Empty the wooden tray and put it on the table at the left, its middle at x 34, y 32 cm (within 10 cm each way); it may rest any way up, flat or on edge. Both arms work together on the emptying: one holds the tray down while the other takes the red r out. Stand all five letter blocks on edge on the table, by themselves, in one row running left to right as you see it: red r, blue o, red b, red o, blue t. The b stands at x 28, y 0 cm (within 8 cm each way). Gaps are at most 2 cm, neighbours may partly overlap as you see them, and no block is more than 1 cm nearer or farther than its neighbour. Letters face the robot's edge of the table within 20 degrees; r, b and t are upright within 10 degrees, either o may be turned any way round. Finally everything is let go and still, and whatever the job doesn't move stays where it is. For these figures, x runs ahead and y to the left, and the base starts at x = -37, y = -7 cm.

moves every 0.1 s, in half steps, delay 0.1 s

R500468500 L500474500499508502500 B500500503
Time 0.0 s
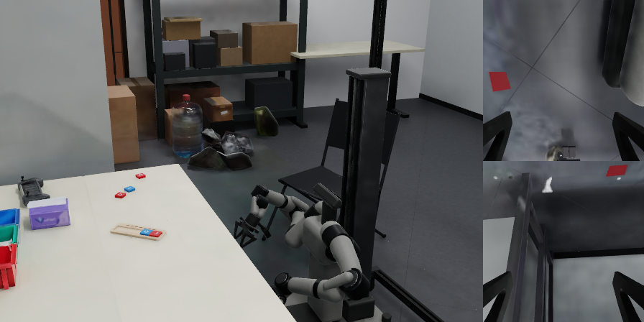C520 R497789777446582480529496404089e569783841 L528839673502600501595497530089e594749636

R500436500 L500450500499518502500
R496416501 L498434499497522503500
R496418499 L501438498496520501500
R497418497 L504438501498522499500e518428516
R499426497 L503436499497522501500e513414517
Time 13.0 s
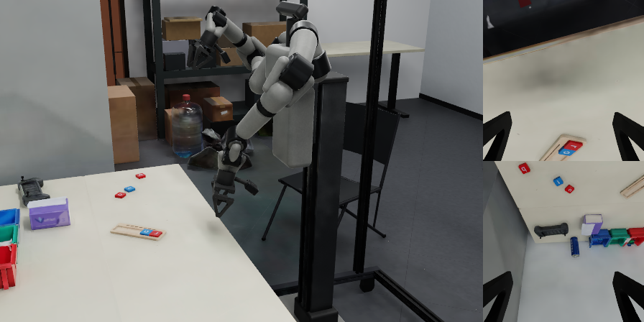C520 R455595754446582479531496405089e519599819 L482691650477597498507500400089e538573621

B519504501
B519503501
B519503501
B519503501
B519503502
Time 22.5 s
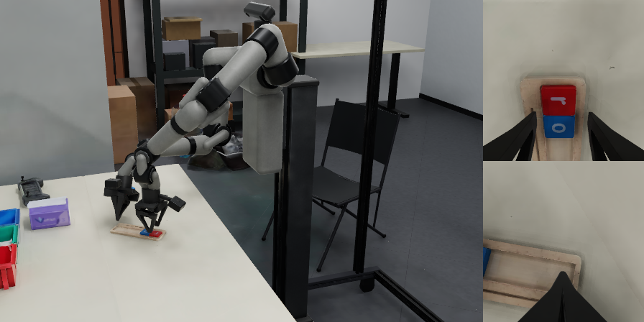C520 R401700651490579439401500516000e480650729 L432702640500600500466500406045e482590625

R495508502
R496506501
R495502502
R496502501
R496502501
R496500501
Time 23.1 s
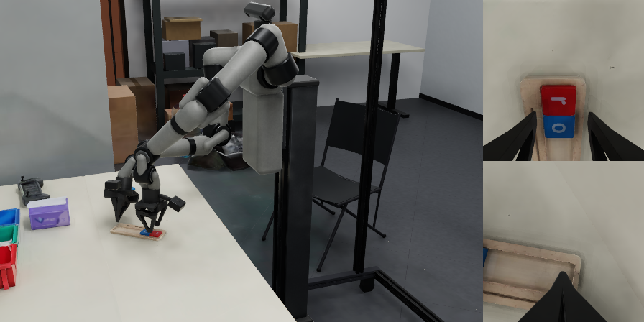C520 R401701651490579439401500516000e480650729 L432702640500600500466500406045e482590625

hold
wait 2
R504514499 L504502501
R509528499 L510508502
R509524499 L510508502
R506516500 L508512503
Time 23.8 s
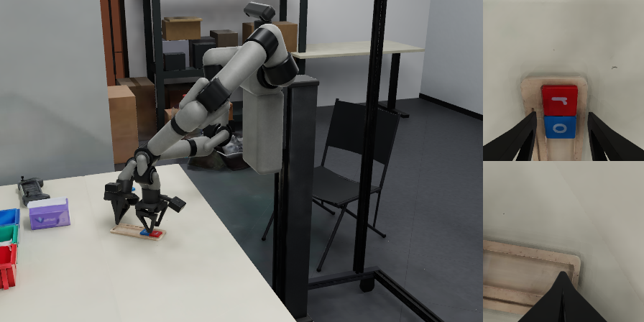C520 R401704651489579439401499517000e480650729 L432702641499600501466501406045e482590625

R498508499 L504514499
R498506499 L505518498
R500508500 L501518496
R498504499 L502514501
R499502502 L503510503
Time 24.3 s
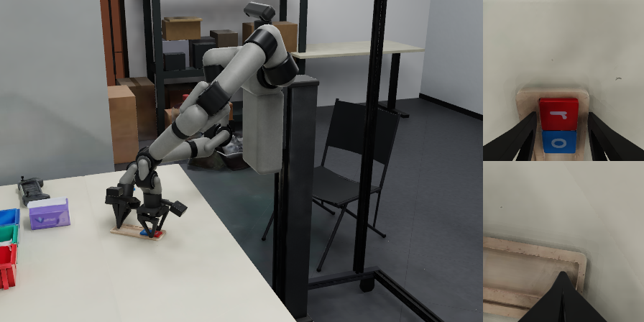C520 R402707651489579439401499517000e481651728 L433706640500600500466500406045e482593626

R499502504 L501506503
R499502504 L502506501
R501506504 L504506501
R502508507 L504506501
R502508507 L504506501
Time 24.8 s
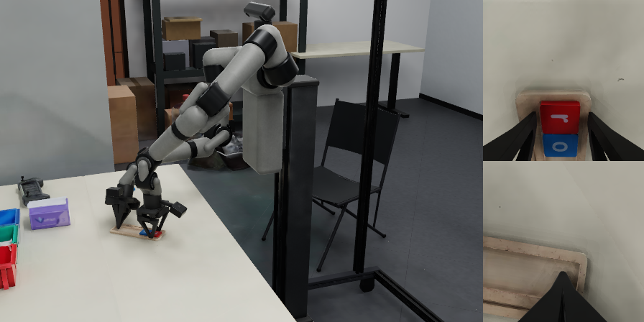C520 R401707651489578438401499516000e480651728 L432707640500600500466500406045e482593626

R503510510 L504506501498500499460
R502514511 L504506501498500499460
R505514510 L507502498498500499470
R505514510 L506502500498500499471
R505512510 L504502499498500499471
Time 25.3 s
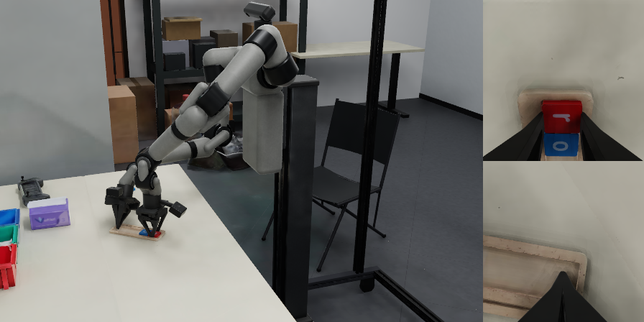C520 R401707651489577438401499516000e481651728 L432707640499600500466500406031e481593626

R505512510 L504502501
R505512510 L506502500
R505512510 L506502500
R505512510 L504502499
R505512510 L504500501
R505510508 L504500499
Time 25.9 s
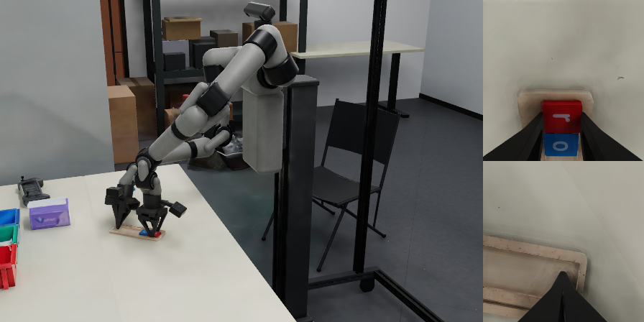C520 R401707651489577437401499516000e481651728 L432707640499600500466500406031e481593626

R505510508
R505510508
R505510508
R505510508
R505510508
R505510508
R505510508
R505510508
R505510508 L501492503
R505510508 L501484503
R505510508 L506476483500492500490
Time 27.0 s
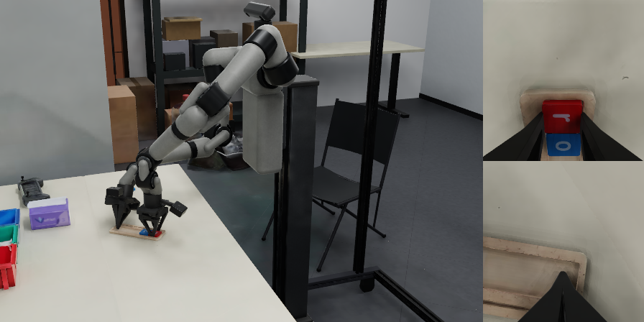C520 R401707651489577437401499516000e481651728 L432706642499600500466500406031e482593626

R505510508 L513470464500484500490
R505510508 L523478438497474501490
R505510508 L523486425496468501490
R504510508 L526492424497466501490
R504510508 L522492429497464503490
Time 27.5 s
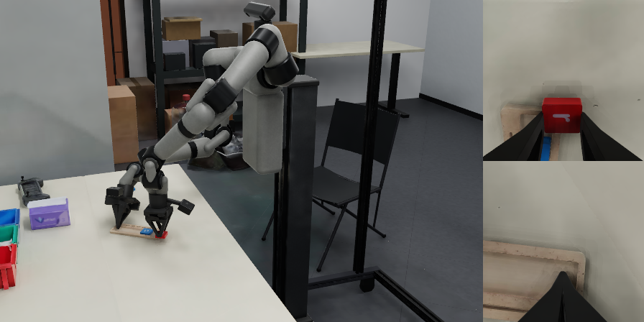C520 R401707651489577437401499516000e481651728 L439703633501600501484501401031e488589619

R504508506 L524494430497464501490
R504510506 L524494430497466501490
R502486490 L513496454497444501490
R498462471 L503496475497424501490
R497464473 L498496495499454502490
